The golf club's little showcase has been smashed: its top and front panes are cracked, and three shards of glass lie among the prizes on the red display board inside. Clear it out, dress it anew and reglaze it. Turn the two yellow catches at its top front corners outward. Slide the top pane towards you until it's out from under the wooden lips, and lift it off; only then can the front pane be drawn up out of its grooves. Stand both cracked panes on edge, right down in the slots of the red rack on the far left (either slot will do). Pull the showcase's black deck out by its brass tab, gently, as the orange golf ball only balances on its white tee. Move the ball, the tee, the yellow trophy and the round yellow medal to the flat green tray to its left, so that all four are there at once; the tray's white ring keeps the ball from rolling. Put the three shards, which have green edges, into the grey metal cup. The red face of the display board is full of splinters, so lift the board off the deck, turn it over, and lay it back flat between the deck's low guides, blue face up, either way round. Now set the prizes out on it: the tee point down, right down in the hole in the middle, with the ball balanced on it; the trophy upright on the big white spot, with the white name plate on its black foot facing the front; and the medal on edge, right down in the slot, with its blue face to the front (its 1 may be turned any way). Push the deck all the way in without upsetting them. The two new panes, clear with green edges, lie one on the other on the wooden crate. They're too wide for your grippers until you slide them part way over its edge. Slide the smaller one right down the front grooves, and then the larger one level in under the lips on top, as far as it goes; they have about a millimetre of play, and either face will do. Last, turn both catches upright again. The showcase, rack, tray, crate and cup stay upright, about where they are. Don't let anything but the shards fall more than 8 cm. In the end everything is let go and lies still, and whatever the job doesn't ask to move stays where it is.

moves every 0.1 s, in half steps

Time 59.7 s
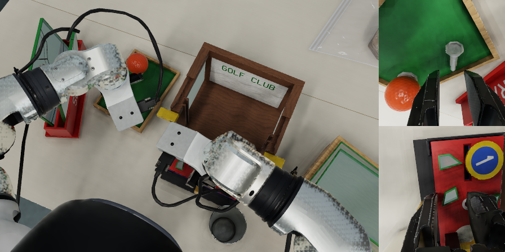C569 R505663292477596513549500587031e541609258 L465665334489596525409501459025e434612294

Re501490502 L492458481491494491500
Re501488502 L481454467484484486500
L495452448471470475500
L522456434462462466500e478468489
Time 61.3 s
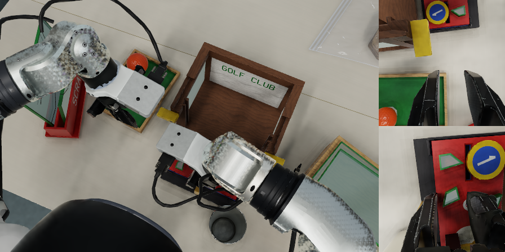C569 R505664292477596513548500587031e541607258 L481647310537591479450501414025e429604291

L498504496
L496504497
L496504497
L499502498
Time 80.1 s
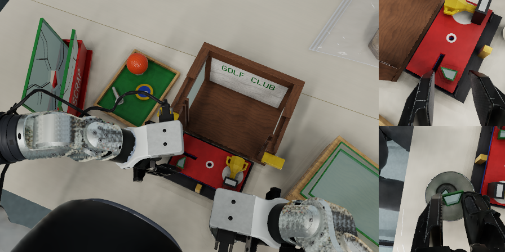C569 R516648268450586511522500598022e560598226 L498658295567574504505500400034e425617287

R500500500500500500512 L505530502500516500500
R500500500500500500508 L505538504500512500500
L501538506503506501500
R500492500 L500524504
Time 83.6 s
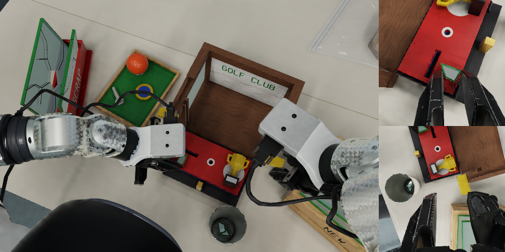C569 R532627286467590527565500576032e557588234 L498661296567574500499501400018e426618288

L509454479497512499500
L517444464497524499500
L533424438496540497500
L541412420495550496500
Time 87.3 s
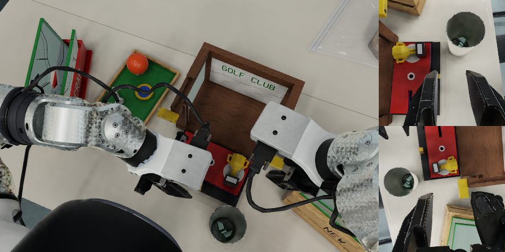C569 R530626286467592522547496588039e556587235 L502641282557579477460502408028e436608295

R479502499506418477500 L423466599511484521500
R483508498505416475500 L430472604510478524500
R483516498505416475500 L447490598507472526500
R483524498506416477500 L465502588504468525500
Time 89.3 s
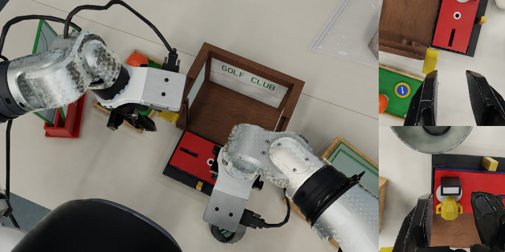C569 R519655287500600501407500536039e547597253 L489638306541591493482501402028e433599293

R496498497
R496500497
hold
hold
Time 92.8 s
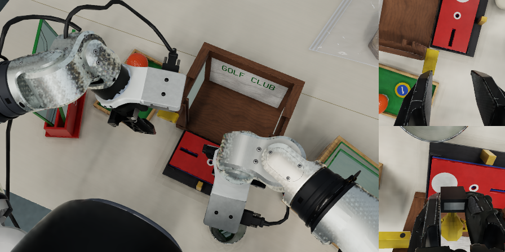C569 R518652289505599515403501525024e548595252 L489638306541591493482501402039e432599293

R477430534560458477490 L479488491495496494500
R475428534562456476490 L461476482488494490500
R475428534563456478490 L468458469466488477500
R476426535563458478490 L486448464447486464500
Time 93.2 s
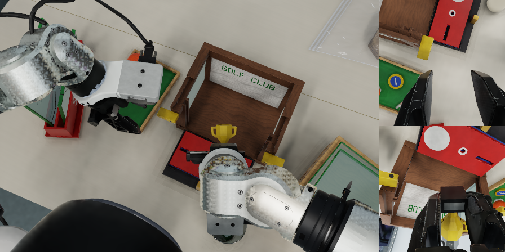C569 R514641294509586550401510500024e549590249 L483633304549586487489491401039e427598290

R478434532553464481490 L521446480436478455500
R481442528545468483490e507504492 L551450494435476453500
R488458520533478490490e508508494 L574454504435474453500
R492468515525486491490 L576460512437472456500
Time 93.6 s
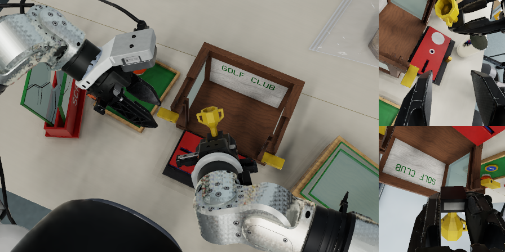C569 R511633298504571570403519486024e551590247 L492626304572561468496457410039e428601291

R496480509515494494490 L567464512444476462500
R498490505508496498490 L558468512451480467500
R500494504 L539476509466486477500
R500496504 L527482504477490483500
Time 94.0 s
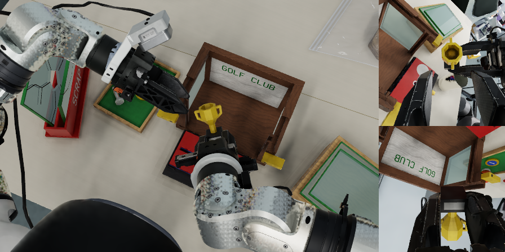C569 R511631299503568573404521484024e551590247 L502622306585539464497436423039e434606294

R501496502 L512488501488496490500
R501496502 L507492496493500495500
R501496502 L504494495
L503494492
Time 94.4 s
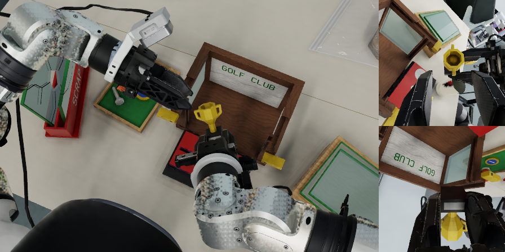C569 R511631299503568574404521484024e551590247 L503622307586536465497434425039e434607294

L503496492
L503496492
L502496495
L501498497
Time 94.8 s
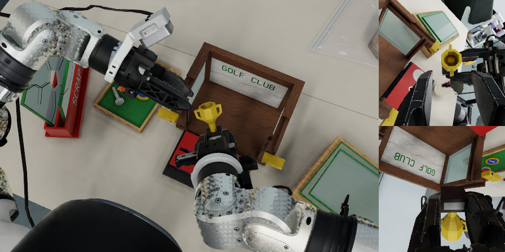C569 R511631299503568574404521484024e551590247 L503621306587535464497433426039e434607294

hold
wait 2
L516506492
L532512483499500498500
L541514479
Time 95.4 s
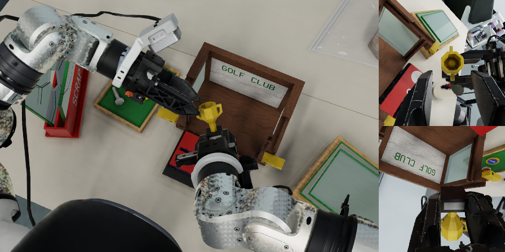C569 R511631299503568574404521484024e551590247 L506623304586535464497432427039e436608295

L538512482
L524506490
L510502497
hold
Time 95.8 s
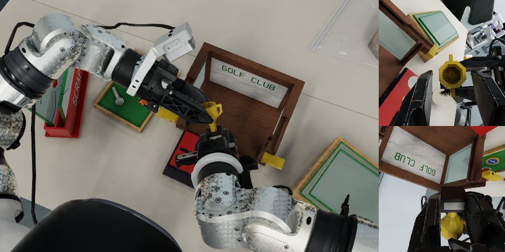C569 R511631299503568574404521484024e551590247 L510624303587535464496432426039e437610295

hold
hold
L502500499499498498476
L502500499500498500476
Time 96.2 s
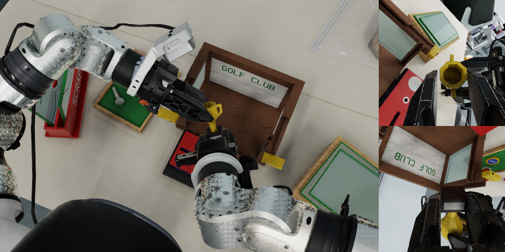C569 R511631299503568574404521484024e551590247 L510624303587534464497432426026e437611295

L502498499500500500486
L500498500500500500492
L499498498500500500492
L499498498500502500492
hold
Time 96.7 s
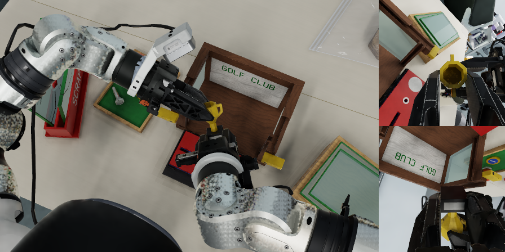C569 R511631299503567574404521485024e551590247 L510624303587535465497432426024e437611295

hold
hold
hold
R500502500500500500517
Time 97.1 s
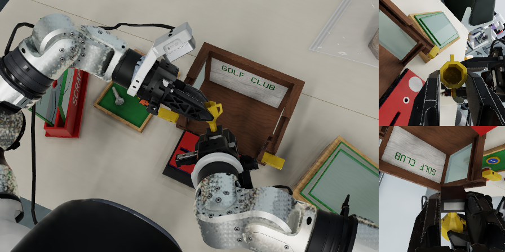C569 R511631299503567574404521485026e551590247 L510624302587534464496432426024e437610295

R500502500500500500517
R500502500500500500512
L500504504
L502504504
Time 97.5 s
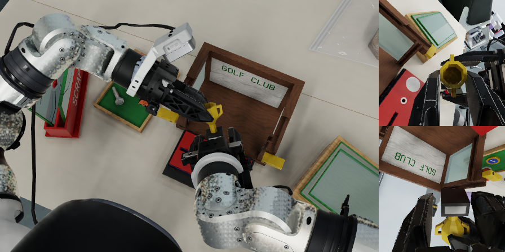C569 R511631299503567574404521485040e551590247 L510623302587534463495432427024e437610295

L500504504
L500502504
R499486485
R498474470
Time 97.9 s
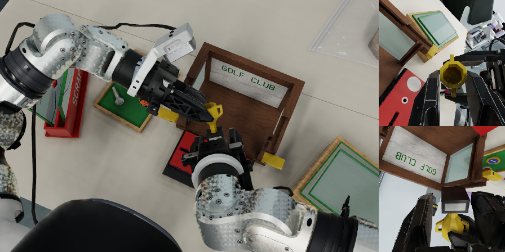C569 R511630298504567574404522485040e551590246 L510624302586534463496432426024e437610295

R497462459
R495462455
R503476467495516512500 L488496504
R511492478490530523500 L480492508
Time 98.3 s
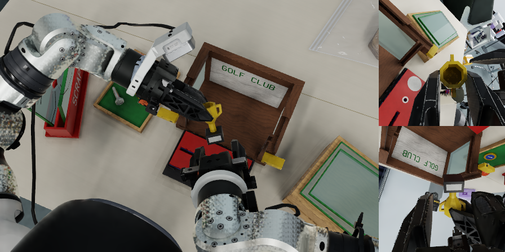C569 R511624292505568574402519489040e552586242 L509623303587534464496433426024e436610295

R522502486485548537500 L449504497
R529504487483560545500 L426522484497502504490
R532504488481566550500 L395536472502504508490e418500451
R534504487481568550500 L382542465506508508490e416486438
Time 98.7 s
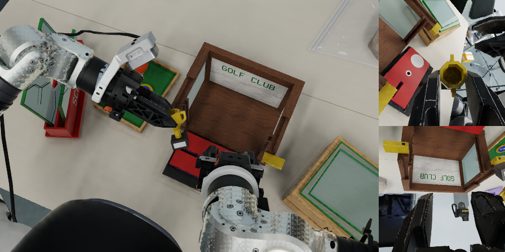C569 R516625290510576564403494523040e554587240 L494629301585537464500430428024e426609289

R535502489481568550500 L385552497536502517490
R534502487481568550500e506492481 L398558526562498524490
R534502487481570550500e505490479 L425572560581502525490
R534504487479570551500 L439582582586506530490
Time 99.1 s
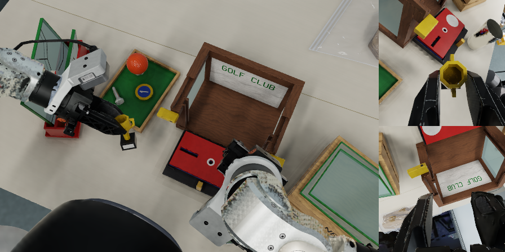C569 R523625288511586550426473561040e555587237 L476642306578560482511459409024e416604280

R532508488479568551500 L481580593578510520490
R531504490482568552500 L504584593565510516490
R531500490483568550500 L513568577547506512490
R530500489483568550500 L503554562534502514490
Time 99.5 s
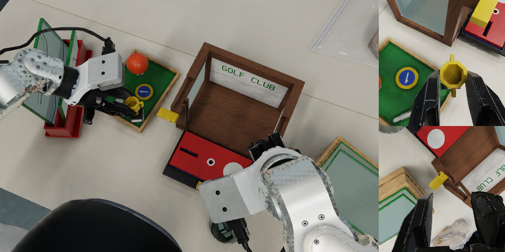C569 R528627286502593537466466588040e557589235 L478654320574568500506494400024e419613283

R530498489482568552500e505496479 L495542534519500510490
R530500489482568552500e505496479 L493536517508500507490
R528500490482568552500 L491530505
R528502490481568550500 L492526502
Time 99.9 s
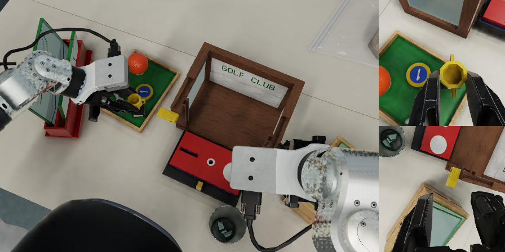C569 R534627284488595528515473595040e558589231 L478660323572570504505500400024e421616284

R527498491483566550500 L494518501
R528496492485564549500 L496510500
R523496492486556543500 L495506498
R520494494490548537500 L495506498
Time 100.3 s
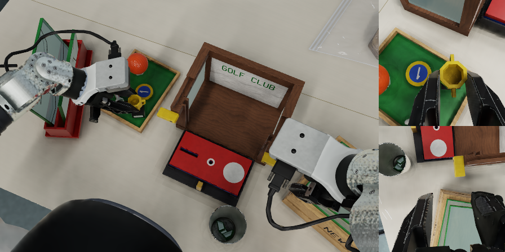C569 R539628282473593526554492584040e559591229 L478661324571570504506500400024e421617284

R512494498493532526500 L495506498
R506494499496522518500 L495504498
R503494501498510510500 L497504499
R500494500500504504500 L497502499
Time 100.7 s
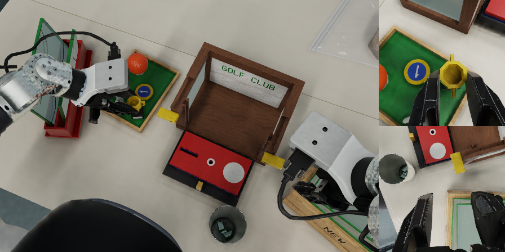C569 R541628282468591527565500576040e559591229 L477661323571570504506499400024e421617284

R498494501
R498496501
R498496501
R498496501
R497496499
R498496501
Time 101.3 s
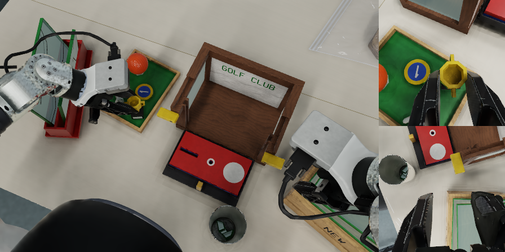C569 R541627282468591527565500576040e559591229 L477661323571570504506500400024e420617284

hold
hold
hold
L494482501500500500540
L488462499500500500540
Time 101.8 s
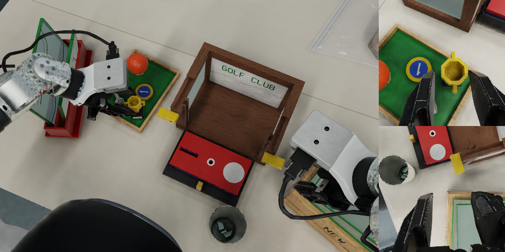C569 R540627282468591528565500576040e559591229 L476660324570571505507501400043e420615284

L484430495500502500540
L485408490498504496529
L487380484498510501516
L493362479500516504506
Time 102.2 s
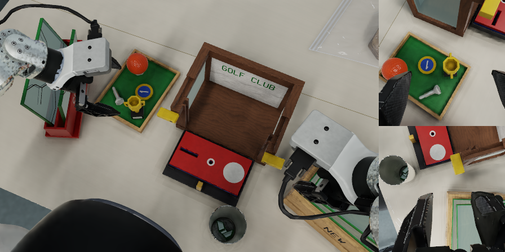C569 R540627282468591528565500576040e559591229 L472643323568573504503503400082e418606283

L515368460500526513500
L531388448499534523500
L567458438501538531500
L590526435499538537500
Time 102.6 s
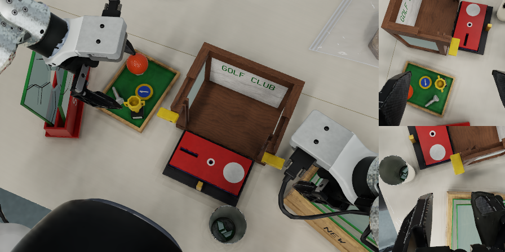C569 R540627282468591528565500576040e559591229 L482625314560580492480506402082e425601288

L606568431498534535500
L607570437501528529500
L604582439503520523500
L599584448507514517500
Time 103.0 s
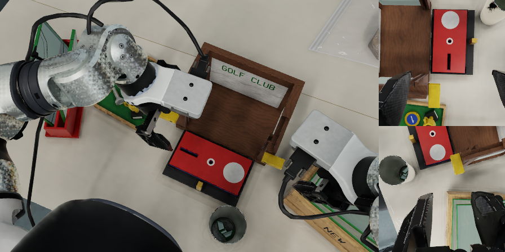C569 R540627282468591528565500576040e559591229 L501638302544588482461500408082e443606297

L590592455506510512500
L587598459505508509500
L566588475505502504500
L553574481
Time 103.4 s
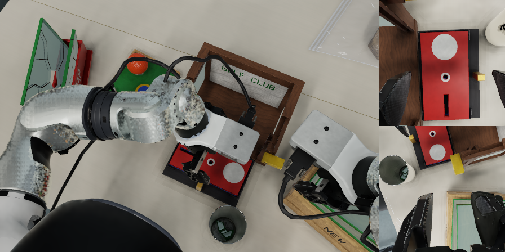C569 R540627282468590528565500576040e559591229 L515654294539590480457499410082e457615297

L536548490
L528530492504502500500
L517512498
L512504496
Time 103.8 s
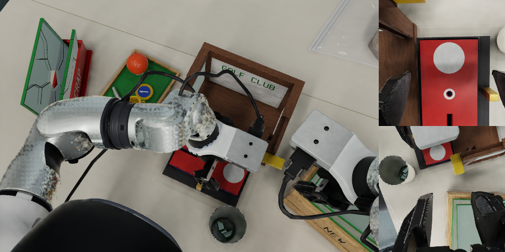C569 R540627282468590528565500576040e559591229 L518660293538591482458500409082e460619296

L507498496
L509498495
L509498495
L509498495
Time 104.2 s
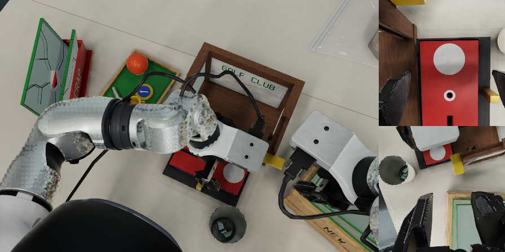C569 R540627282468590528565500576040e559591229 L519660292538591482457500410082e460619296

L505496497
L504496500
hold
hold
